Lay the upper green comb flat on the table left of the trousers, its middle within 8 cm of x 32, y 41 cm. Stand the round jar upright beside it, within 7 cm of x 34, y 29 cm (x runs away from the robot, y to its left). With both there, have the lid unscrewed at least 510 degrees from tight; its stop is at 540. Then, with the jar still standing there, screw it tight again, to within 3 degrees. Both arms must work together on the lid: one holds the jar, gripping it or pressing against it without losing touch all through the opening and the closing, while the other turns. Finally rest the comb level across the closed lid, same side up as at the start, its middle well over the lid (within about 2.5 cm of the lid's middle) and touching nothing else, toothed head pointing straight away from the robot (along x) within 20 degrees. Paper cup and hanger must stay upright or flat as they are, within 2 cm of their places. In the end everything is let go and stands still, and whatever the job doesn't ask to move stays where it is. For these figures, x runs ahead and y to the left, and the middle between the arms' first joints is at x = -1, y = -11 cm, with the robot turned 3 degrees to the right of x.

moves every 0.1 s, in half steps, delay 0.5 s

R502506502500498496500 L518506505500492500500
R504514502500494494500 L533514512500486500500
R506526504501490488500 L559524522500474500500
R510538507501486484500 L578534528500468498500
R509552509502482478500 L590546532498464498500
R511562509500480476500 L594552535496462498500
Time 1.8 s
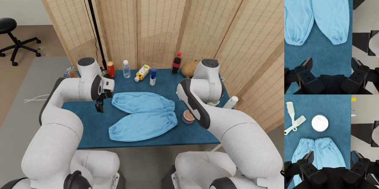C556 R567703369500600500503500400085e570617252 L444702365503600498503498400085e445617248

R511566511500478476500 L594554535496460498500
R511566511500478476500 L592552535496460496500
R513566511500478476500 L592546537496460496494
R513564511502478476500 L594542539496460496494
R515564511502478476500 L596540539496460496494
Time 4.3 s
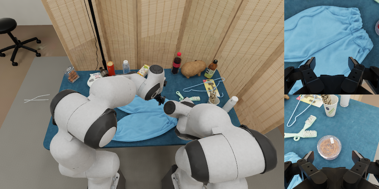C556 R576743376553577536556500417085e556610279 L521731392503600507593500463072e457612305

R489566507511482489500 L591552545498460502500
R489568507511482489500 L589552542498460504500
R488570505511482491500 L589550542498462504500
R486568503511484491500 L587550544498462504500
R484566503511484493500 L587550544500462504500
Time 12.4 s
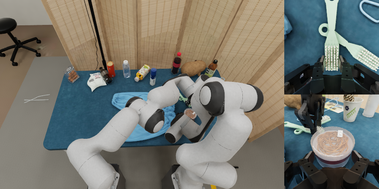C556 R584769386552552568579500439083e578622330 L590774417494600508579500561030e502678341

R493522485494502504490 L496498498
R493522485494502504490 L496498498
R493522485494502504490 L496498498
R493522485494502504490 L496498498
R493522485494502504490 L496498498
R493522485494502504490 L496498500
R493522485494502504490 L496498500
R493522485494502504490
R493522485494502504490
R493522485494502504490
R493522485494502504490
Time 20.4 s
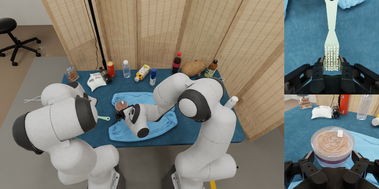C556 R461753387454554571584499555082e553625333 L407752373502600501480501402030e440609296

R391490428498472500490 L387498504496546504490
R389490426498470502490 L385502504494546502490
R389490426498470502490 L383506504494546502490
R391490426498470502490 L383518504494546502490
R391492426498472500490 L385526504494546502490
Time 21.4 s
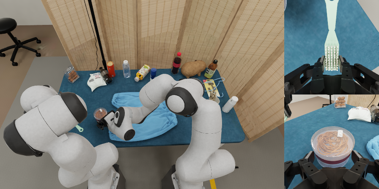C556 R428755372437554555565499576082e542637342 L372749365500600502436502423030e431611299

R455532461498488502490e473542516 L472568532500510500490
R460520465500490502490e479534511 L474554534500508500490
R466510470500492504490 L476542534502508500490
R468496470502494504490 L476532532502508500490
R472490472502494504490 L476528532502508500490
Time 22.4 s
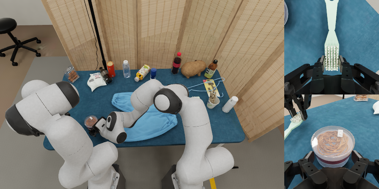C556 R413770366431555547556500583082e533653350 L364768362501600499428500430030e420618315

R480514465 L478524533500510500490
R482514465 L480520533500508500490
R482514465 L480516533502508502490
R484514465 L480514533502508502490
R484514465 L480512531502508500490
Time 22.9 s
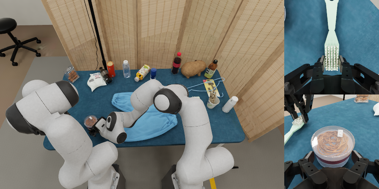C556 R413769366430554547555499583082e533653350 L364771362500600500429500430030e419619316

R484514465 L482512531502508500490
R484514465 L482512529502506500490
R484514465 L484510521
R484514465 L489506511
R484514465 L494502504
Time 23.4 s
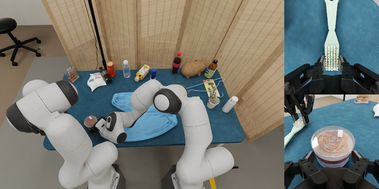C556 R413769366430554547555498584082e532654350 L364772363500600500428500431030e417621318

R484514465
R484514465 L502494498
R484514465 L504494496
R484514465 L504494498
R484514465 L504494498
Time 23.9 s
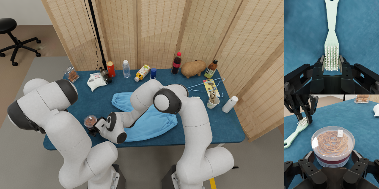C556 R413769366430554547555498584082e532654350 L361774367500600500426500433030e416622320

R484514465 L504494498
R484514465 L504494498
R485514463 L504494498
R484514465 L504494498
R485514463 L504494498
R485514463 L504496496
R485514463 L504496496
R485514463 L504498496
R485514463 L504498496
R485514463 L502500498
R485514463
R485514463
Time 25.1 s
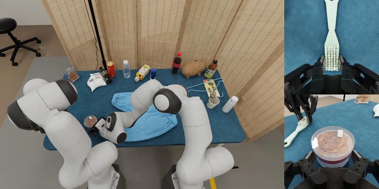C556 R413769366430554547555498584082e532654350 L361773367500600501426500433030e416622320

R485514463
R485514463 L500502500498500500516
R485514463 L500502500498500500516
R485514463 L500502500498500500516
R485514463 L500502500498500500510
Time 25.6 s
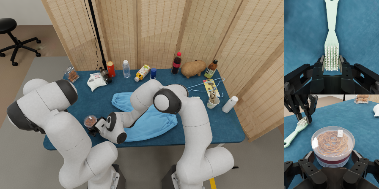C556 R413769366430554547555498583082e532654350 L362773366500600501426500433030e416622320

R485514463
R485514463
R485514463
R485514463
R485514463
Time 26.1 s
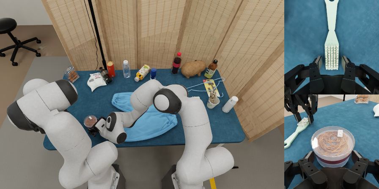C556 R413769366430554547555498583082e532654350 L362773366500600501426500433045e416622320

R485514463
R485514463
R485514463 L496472500
R485514463 L496444500
R485514463 L502400502500502500500
R485514463 L508364505502504500500
R485514463 L532372504504514500500
R485514463 L558394500504522502500
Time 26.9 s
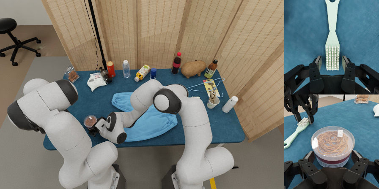C556 R413769366430554547555498583082e532654350 L362773366500600500426500433046e417621318

R485514463 L583438496504528502500
R485514463 L601476491502534500500
R485514463 L607496491502536500500
R485514463 L605504493502540500500
R485514463 L596502497504542500500
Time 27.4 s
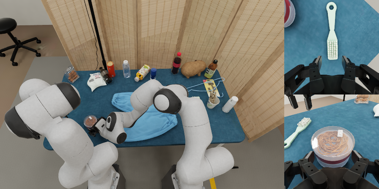C556 R413769366430554547555498583082e532654350 L363755368500600499423500437046e424615309

R485514463 L592498498506544502500
R485514463 L590496498506544502500
R485514463 L590494498506544502500
R485514463 L592494498508544503500
R485514463 L588494500508542503500
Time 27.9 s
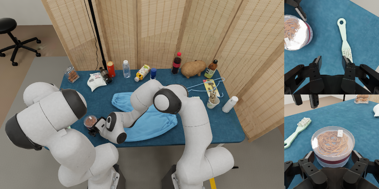C556 R413769366430554547555498583082e532654350 L382753367502600498412500453046e432611301

R485514463 L562492498508532503500
R485514463 L554498498508530503500
R485514463 L546502499508528503500
R485514463 L542506499508524503500
R485514463 L530516500506518502500
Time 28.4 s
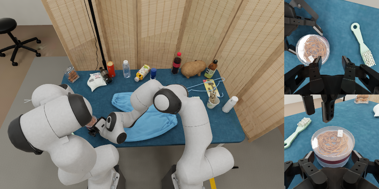C556 R413769366430554547555498583082e532654350 L399754368502600497403501476046e437610297

R485514463 L516520501506512502500
R485514463 L504518500506510502500
R485514463 L498520502506508502500
R485514463 L498522504506508502500
R485514463 L498524504504506502500
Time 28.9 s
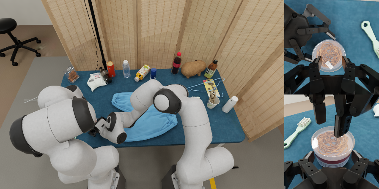C556 R413769366430554547555498583082e532654350 L408755368501600497401501489046e439609295

R485514463 L498526504504506502500
R485514463 L498526506504506500500
R485514463 L496526506504506500500
R485514463 L498526506504506500500
R485514463 L498524506504506500500
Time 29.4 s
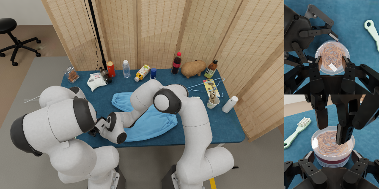C556 R413769366430554547555498583082e532654350 L409757367501600499401500490046e439609296

R485514463 L498520506504506500500
R485514463 L498516506504506500500
R485512463 L498514506504506500500
R485512463 L498514506
R485512463 L498514506
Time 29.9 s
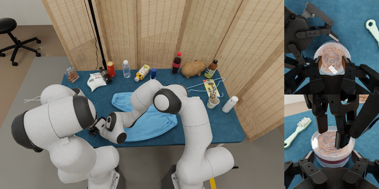C556 R412769366430554547555498583082e532654350 L409759367500600499400500490046e438610298

R485512463 L498514504
R485512463 L500514500
R485512463 L500514498
R485512463 L500512498
R485512463 L502516498
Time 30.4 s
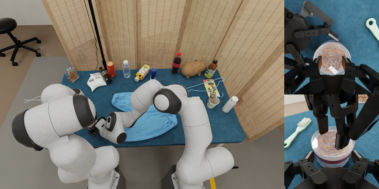C556 R412770366430554547555499583082e532654350 L409760368500600500400500492046e438610299

R485512463 L502518500
R485512463 L502518498498452498500
R485512463 L502518498498404498500
R485512463 L502518498498366498500
R485512463 L502518498498346498500
R485512463 L502518498498338500500
R485512463 L502518498498334500500
R485512463 L500518498498330498500
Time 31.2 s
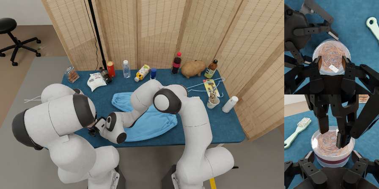C556 R412770366430554547555499583082e532654350 L409760368500600501403500477046e438610300

R485512463 L500518498498324498500
R485512463 L500518498498322498500
R485512463 L500518498498320498500
R485512463 L500518496498318498500
R485512463 L500518496498316498500
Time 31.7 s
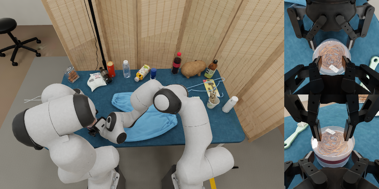C556 R412770366430554547555499583082e532654350 L409760368500600501460501408046e438610300

R485512463 L500518496498312498500
R485512463 L500518496498310498500
R485512463 L500518496498306498500
R485512463 L500518496498304498500
R485512463 L500518496498302498500
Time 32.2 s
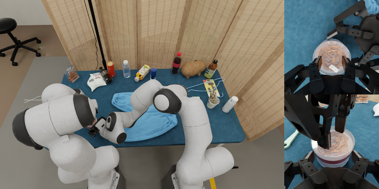C556 R412770366430554547555499583082e532654350 L409760368499600501555501416046e438610300

R485512463 L500518494498298498500
R485512463 L500518494498296498500
R485512463 L500518494498292498500
R485512463 L500518494498290496500
R485512463 L502518494498286496500
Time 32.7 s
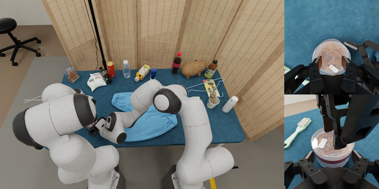C556 R412770366430554547555499583082e532654350 L409760369499600501600501498046e438610300

R485512463 L502518494498284496500
R485512463 L502518494498282496500
R485512463 L502518494498280496500
R485512463 L504518494498278496500
R485512463 L504510494498322496500
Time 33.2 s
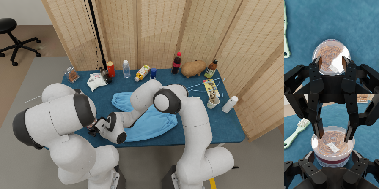C556 R412770366430554547555499583082e532654350 L409760369499600501557499582046e438610300

R485512463 L504500494498368496500
R485512463 L504484496498414498500
R485512463 L504468496498452498500
R485512463 L504466496498476498500
R485512463 L502466496498486498500
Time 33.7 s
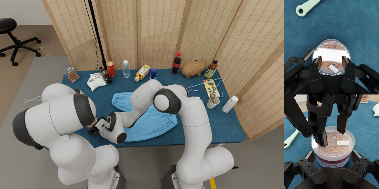C556 R412770366430554547555499583082e532654350 L409760369499600501463499593046e438610300

R485512463 L500470498500538498500
R485512463 L500474498500588500500
R485512463 L500478498500628500500
R485512463 L500480498498646500500
R485512463 L500480498498654500500
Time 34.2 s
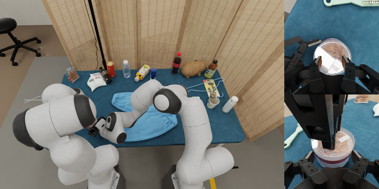C556 R412770366430553547555499583082e532654350 L409759368500600500434500575046e438610299

R485512463 L500480498498658500500
R485512463 L500480498498660500500
R487512463 L500480498500664500500
R485512463 L500480498500666500500
R485512463 L500480500500668500500
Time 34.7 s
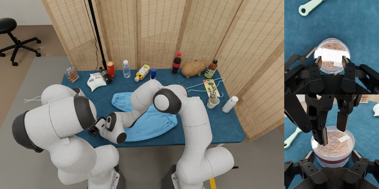C556 R412770366430553547555499583082e532654350 L409758368500600500500500600046e439610298

R485512463 L500480500500672502500
R485512463 L500480500500674502500
R485512463 L500480500500676502500
R485512463 L500478500500676502500
R485512463 L500478500500678500500
